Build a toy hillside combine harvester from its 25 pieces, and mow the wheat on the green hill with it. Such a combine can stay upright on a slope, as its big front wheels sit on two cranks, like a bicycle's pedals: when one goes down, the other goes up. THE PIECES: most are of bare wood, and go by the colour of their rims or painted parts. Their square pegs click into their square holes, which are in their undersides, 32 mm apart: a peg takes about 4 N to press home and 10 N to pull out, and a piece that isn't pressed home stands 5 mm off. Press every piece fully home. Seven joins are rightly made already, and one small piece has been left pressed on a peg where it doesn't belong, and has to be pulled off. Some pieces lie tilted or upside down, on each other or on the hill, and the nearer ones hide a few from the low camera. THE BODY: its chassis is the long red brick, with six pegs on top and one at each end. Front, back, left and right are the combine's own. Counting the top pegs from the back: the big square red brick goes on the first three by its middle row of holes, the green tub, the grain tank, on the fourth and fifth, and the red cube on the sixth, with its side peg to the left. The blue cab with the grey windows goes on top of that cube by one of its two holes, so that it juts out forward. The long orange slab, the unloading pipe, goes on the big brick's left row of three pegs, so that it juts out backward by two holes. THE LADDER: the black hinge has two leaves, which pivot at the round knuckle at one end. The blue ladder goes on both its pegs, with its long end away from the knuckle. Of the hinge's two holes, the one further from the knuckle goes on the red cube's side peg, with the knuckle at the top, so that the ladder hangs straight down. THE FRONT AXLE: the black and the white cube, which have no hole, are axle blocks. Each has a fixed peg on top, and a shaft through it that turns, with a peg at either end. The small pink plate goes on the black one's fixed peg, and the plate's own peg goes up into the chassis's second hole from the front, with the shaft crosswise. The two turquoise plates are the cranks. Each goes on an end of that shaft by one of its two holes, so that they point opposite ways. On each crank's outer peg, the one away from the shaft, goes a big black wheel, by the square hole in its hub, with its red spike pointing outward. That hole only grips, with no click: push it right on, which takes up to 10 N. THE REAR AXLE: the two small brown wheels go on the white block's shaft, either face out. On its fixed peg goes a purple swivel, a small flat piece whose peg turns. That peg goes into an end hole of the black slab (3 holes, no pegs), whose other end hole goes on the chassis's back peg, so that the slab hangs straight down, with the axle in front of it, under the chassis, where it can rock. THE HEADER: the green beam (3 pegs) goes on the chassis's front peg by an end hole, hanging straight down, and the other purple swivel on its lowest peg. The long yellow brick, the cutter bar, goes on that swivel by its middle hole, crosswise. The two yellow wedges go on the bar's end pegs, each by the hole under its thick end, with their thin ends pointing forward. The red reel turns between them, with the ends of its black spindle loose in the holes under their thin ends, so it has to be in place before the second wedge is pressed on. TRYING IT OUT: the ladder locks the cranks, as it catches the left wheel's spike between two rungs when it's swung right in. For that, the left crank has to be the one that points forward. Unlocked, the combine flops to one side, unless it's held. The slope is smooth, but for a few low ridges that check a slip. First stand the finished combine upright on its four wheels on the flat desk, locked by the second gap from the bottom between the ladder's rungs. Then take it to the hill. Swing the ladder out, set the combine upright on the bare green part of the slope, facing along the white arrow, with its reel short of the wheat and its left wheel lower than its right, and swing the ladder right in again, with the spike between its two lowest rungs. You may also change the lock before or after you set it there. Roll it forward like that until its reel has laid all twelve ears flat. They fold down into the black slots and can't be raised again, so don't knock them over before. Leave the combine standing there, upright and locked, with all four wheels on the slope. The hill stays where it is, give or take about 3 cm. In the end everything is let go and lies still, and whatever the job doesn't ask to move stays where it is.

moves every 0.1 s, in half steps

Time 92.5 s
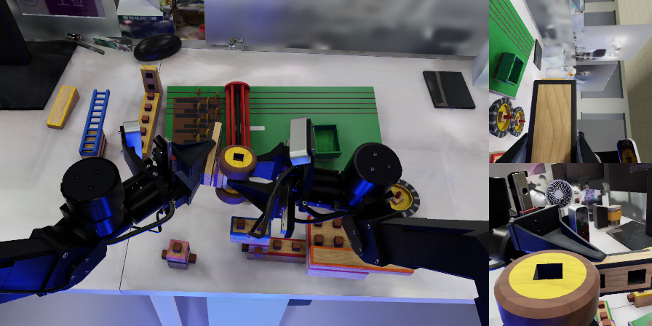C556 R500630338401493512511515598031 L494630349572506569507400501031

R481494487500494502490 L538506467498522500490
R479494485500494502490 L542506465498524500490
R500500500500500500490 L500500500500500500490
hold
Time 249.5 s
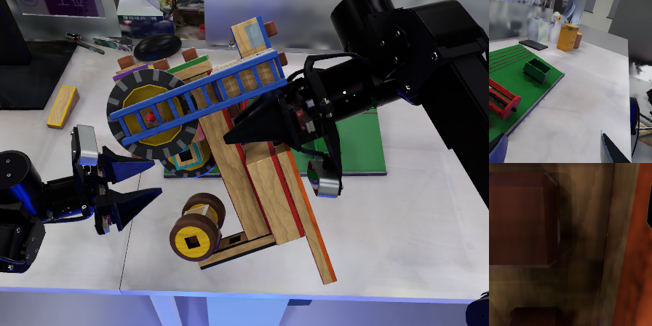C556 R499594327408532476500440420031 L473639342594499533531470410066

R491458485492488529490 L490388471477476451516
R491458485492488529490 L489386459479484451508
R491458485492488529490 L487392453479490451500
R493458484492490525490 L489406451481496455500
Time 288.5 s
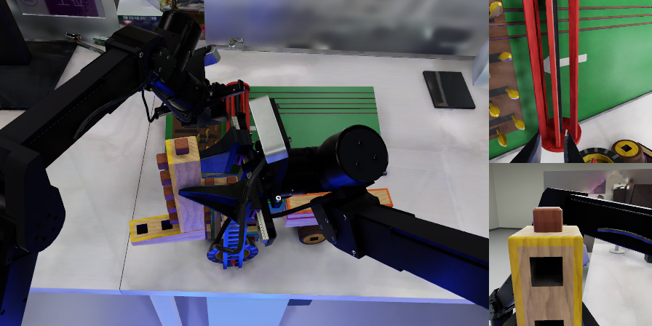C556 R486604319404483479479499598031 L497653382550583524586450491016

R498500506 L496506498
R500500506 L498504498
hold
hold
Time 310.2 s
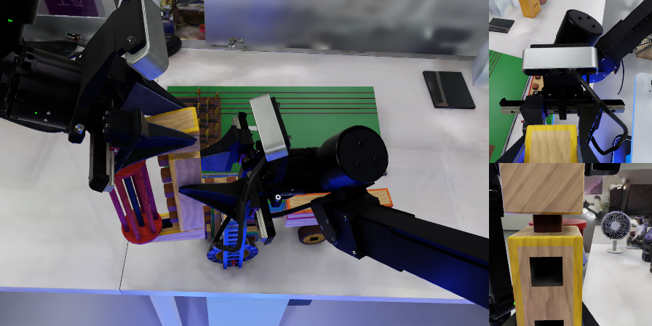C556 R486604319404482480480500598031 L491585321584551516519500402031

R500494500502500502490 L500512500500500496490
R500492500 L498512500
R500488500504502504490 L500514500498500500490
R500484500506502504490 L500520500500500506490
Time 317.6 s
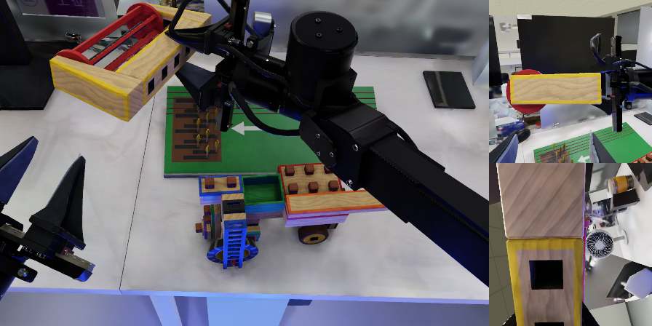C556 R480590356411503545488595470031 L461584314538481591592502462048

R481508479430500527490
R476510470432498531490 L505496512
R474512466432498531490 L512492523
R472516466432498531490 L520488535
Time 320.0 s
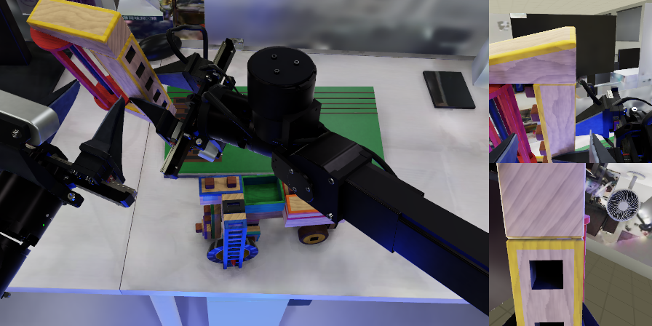C556 R472597346411511543463535414031 L468582330538483591592503462048

L512492527498496498500
L512490533
L510488533
L510490529
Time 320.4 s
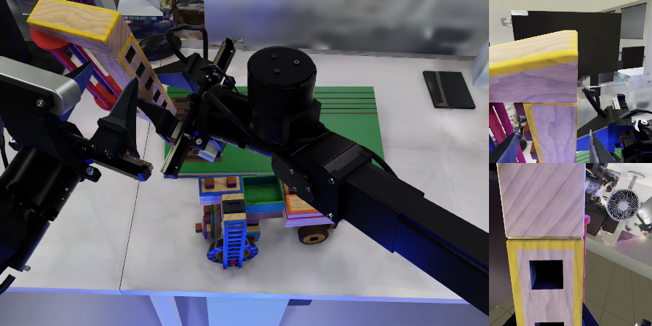C556 R472597346411511543463535414031 L471581336537484592593502463048

L510492523
L507492518
L505492514
L503494508
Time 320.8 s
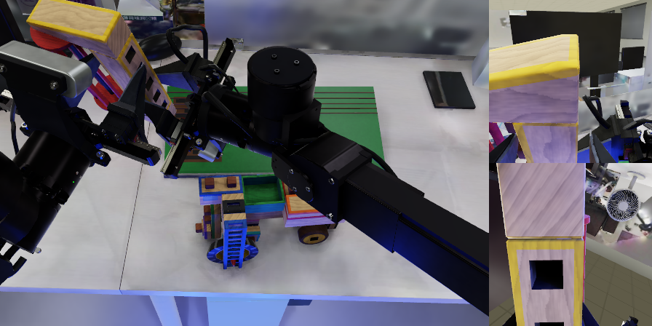C556 R472597346411511543463535414031 L472580340537484592593502463048

L500494502
L500494500502500498460
L500496500502500498460
L500496500502500498466
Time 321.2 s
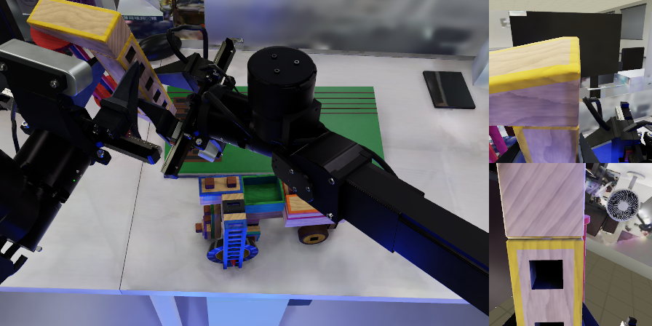C556 R472597346411511543463535414031 L472580340537484592593502463031

L500496500502500498469
L500496500502500498469
L498498500502500498469
L498498500
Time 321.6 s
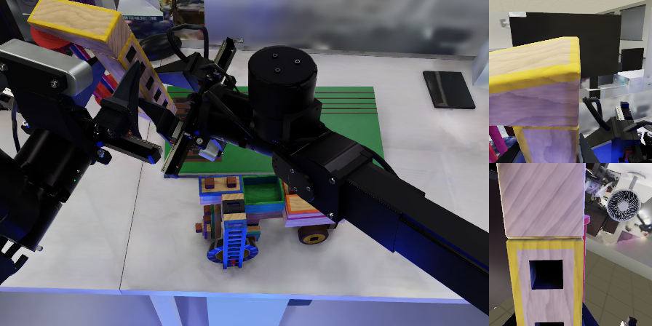C556 R472597347411511544462535414031 L472580340537484591593502463031

hold
hold
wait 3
R498500498500500502519
R498500498500500502519
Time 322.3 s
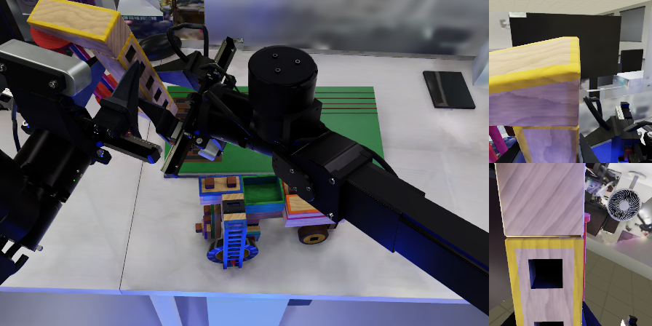C556 R472596346410509543462536415040 L472580340537483591593501463031

R498502498500500500515
R502514504
R502518506496502496500
R502514506
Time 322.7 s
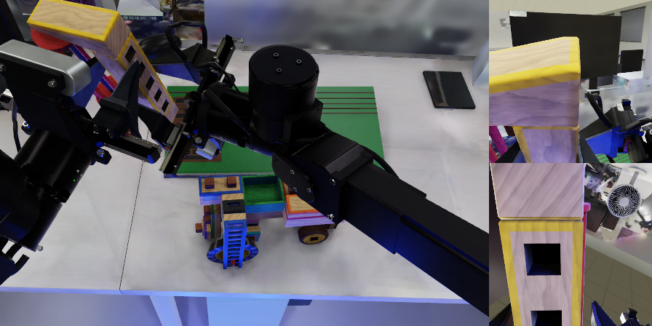C556 R472595346410509543462536415048 L472580340537483591593501463031

R500512504
R516510497 L502500500
R529506490
R539502481514506497500
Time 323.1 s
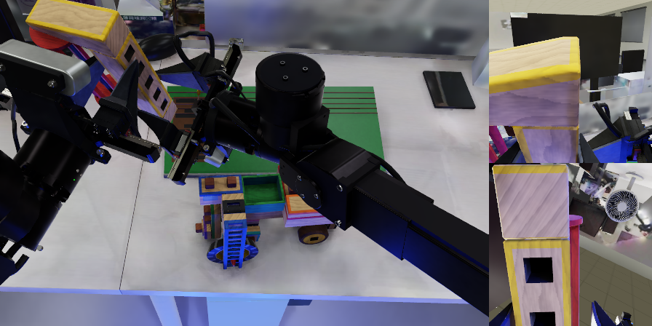C556 R475598344411511544462535414048 L472580340536483592593501463031

R542500475528510494500
R544510473545518489515
R546514471557524486515
R552516466565530484529
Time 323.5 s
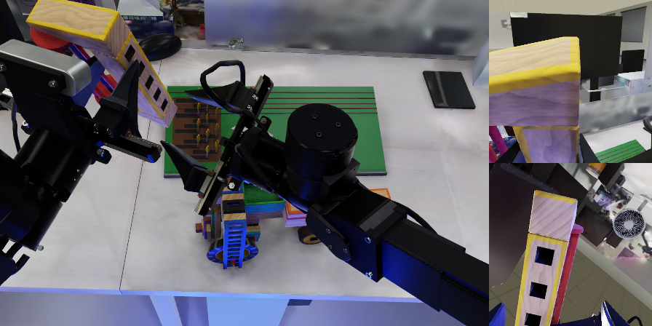C556 R484603338417506556458559431067 L472580340536483592593501463031

R560514466569534481522
R568516461569538479515 L507510508494502504490
R575518459567540477505 L513518517488502507490
R587528456560544476500 L522530529479504509490
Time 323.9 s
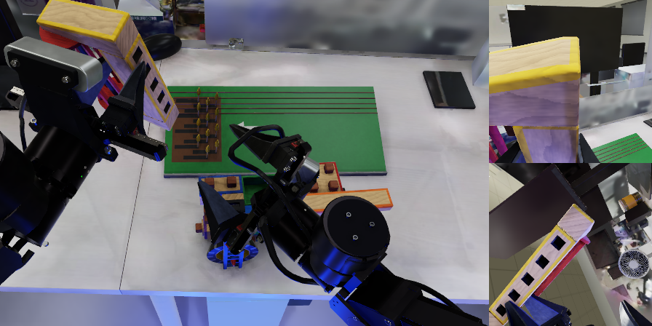C556 R498610330431492572459586470087 L474582342537488592593502463031

R595538453556548474500 L524538534475504510490
R599552457544548471500 L527554540465506510490
R600558461536548469500 L529566544459506513490
R590572472522544470500 L527582544451504513490
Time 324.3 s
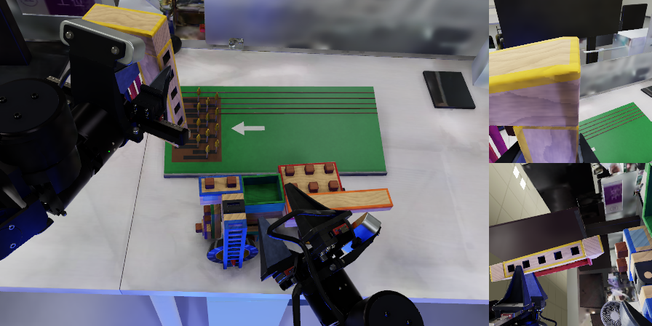C556 R516623321452485586474597503087 L479593351539512591592501460031

R581582480510540471500 L525596544445502514490
R560590494496530474500 L515614539435498514490
R542590505488524477500 L508624534429496515490
R529580512487520481500 L495632520427492515490
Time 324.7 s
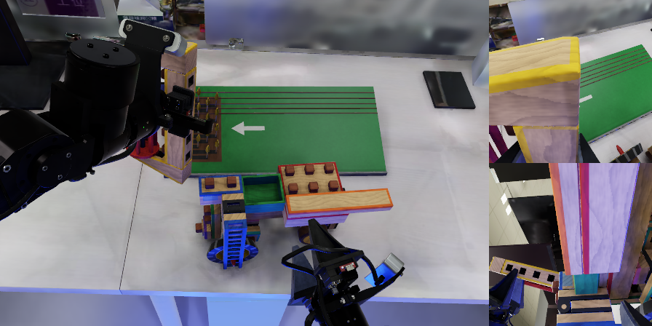C556 R527641320467496594493600502087 L483614360535551579592495462031

R527572516487518485500 L487636509425488515490
R516546529493512490500 L478632494425484515490
R505528540496506494500 L471628482425480513490
R498508526 L464624468425476513490
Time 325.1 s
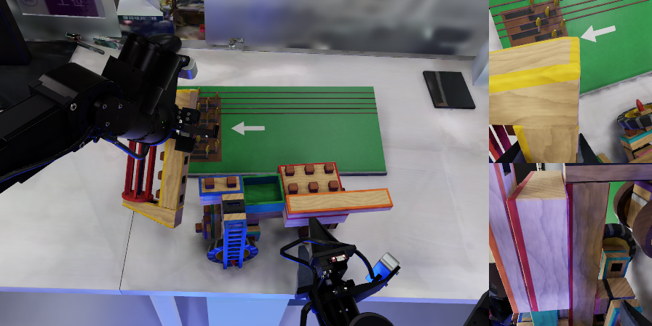C556 R530650325474503597499600497087 L480638361522584550596489475031

R496504506 L459620461425474515490
R500506500 L459608451427474515490
R500504500 L460598445429472515490
R500504500 L468582440433472515490
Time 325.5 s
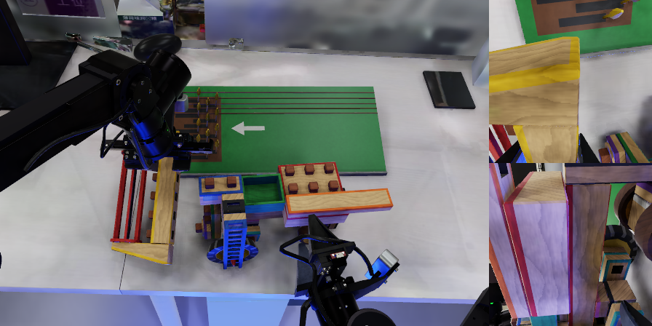C556 R530650326474503597499600497087 L474659356509599513600491496032

R500504498 L474572440437472514490
R500504498 L494554444449478514490
L509542451457482511490
L523526462472488508490
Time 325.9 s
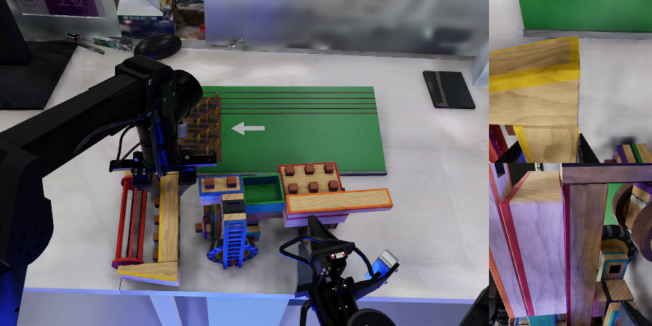C556 R530650326474504597499600496087 L475670351503599489600498509032

L532516470482492505490
L522506474488496503490
L508502477488496503490
L497500480488496503490
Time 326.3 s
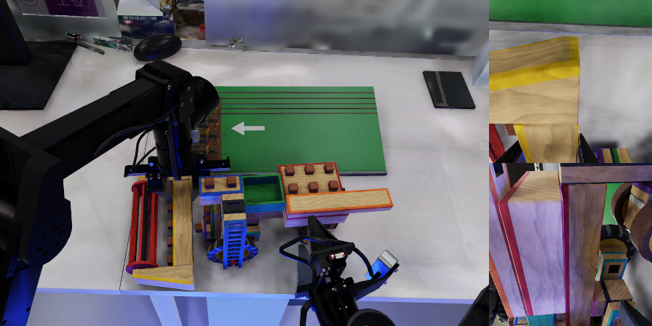C556 R530650326474504596500600496087 L480672350503599486599498510031

L495500480490496505490
L493500478490496505490
L493500480490498505490
L493500480490498505490
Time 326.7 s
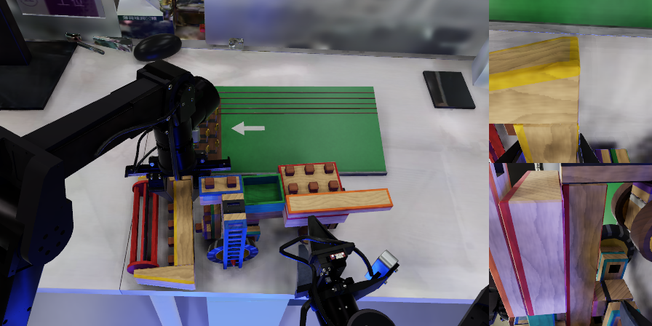C556 R530650326474504596499600496087 L480672350503599486599499510031

L493500478490498505490
L495500482492498503490
L495500486494498502490
L495498490
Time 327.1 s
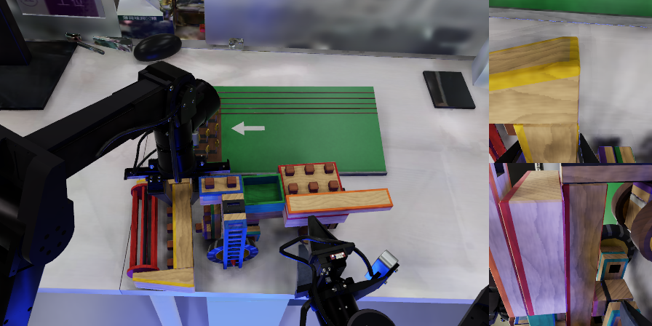C556 R530650326474504596499600496087 L479672349502599483599500511031

L498498494
hold
hold
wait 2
R497498514504500500500
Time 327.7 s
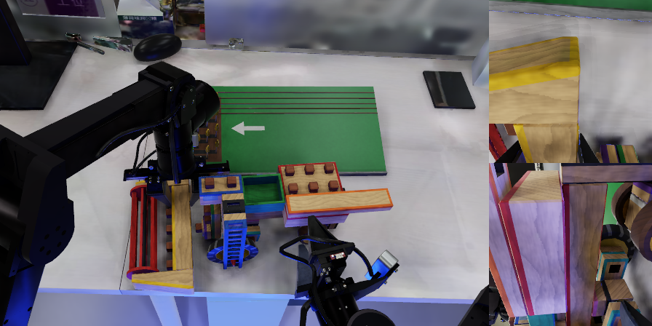C556 R529650326474503596499600496087 L479672348501598482599501512031

R494494526508500499500
R492494533506500500500
R492498535
R492504533
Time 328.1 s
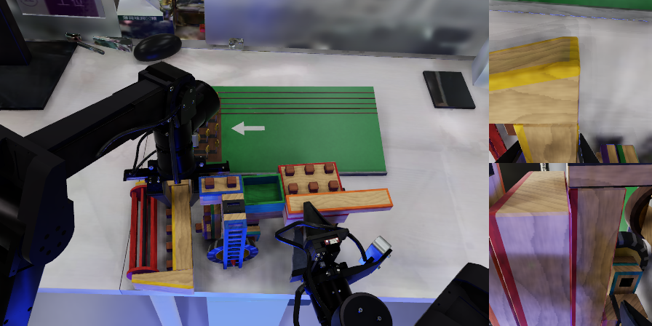C556 R528650332474500597499600500087 L479672348501598482599501512031

R492510529
R494508524500500498500
R494506524
R494502522502500498500
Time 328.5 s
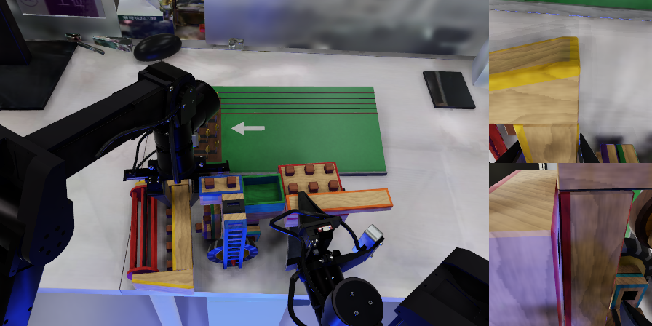C556 R527651337474500597499600500087 L479672348501598482599501512031

R495500518504500498500
R497500514
R499494510
R500494506
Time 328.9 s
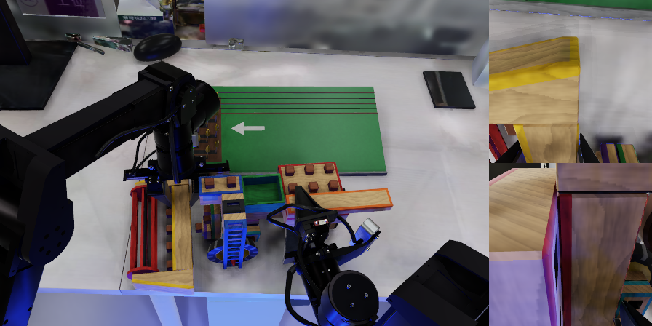C556 R526651339474499596499600501087 L479672348501598482599501512031

R500496504
R502496502502502500460
R502496502502502500460
R502498502500500500460
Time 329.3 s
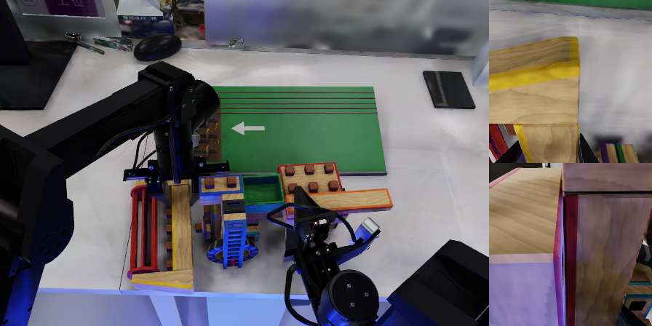C556 R526650339474498596499600502079 L479672348501598482599501512031

R500498502500500500460
R500500502500500500460
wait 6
L502500502
L506500502
L508500501
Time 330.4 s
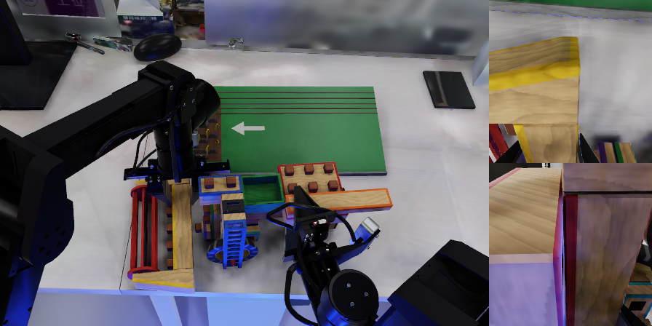C556 R526650339474498596499600502079 L480671348502599483599500512031

L508502501
L504506500
L502508498
L502508498
L504506500
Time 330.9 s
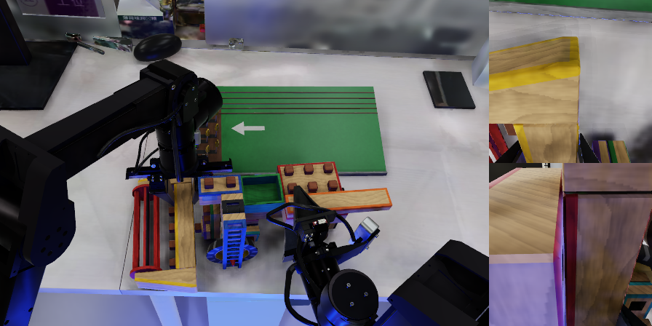C556 R526650339473498596499600502079 L481671348502599483599500512031

L506506500
L506504500
L506504500
L508504499
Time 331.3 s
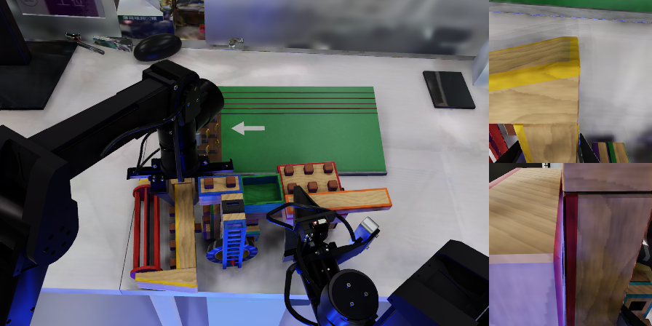C556 R526650339473498596499600502079 L481672348501599483599501512031

L508504499
L508504499
L508504499
L508504499
L508502501
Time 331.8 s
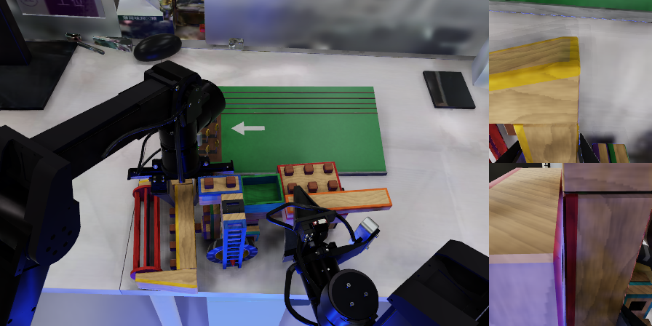C556 R526650339473498596499600502079 L481672348500598482599502512031

L506500500
L506500500
L506500500
L504498500
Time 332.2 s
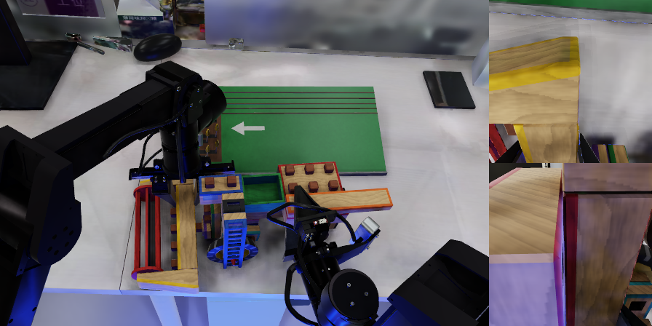C556 R526650340474498596499600502079 L482672348501599483599501512031

hold
hold
L494500498
L494500498
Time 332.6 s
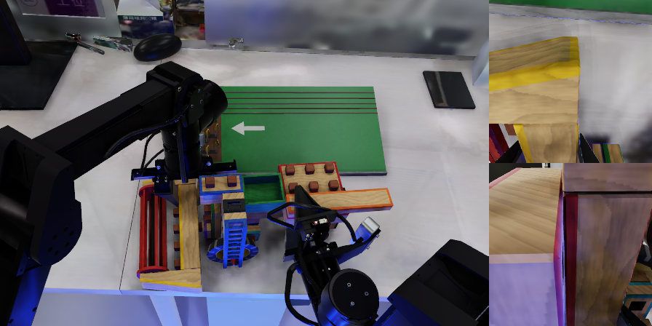C556 R526650340474498597499600502079 L482672348502598483599500512031

L496498498
L496500498
L496500498
L496500498
L496500500
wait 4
